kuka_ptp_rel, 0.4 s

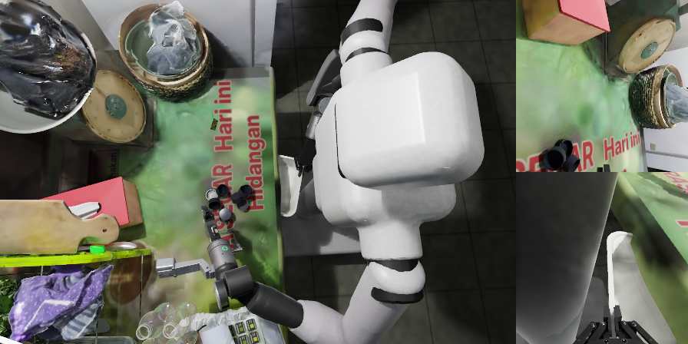R joints -41 52 -39 -101 -16 -24 2, 69 -70 -46, 30 81 -50, 95 -23 19, 3. L joints -4 36 15 -116 -125 49 46, 381 60 165, 32 -74 -59, -2 -63 77, 0. Camera 234 142 1041, -1 -21 -98, -100 5 0

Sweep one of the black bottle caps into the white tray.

R: PTP_REL {A1 4.25, A2 -0.08, A3 -1.10, A4 -0.03, A5 0.43, A6 0.05, A7 6.30}
R: GRIP(0.0)
L: PTP_REL {A1 -1.10, A2 -0.19, A3 1.75, A4 2.33, A5 -2.61, A6 -0.28, A7 -0.66}
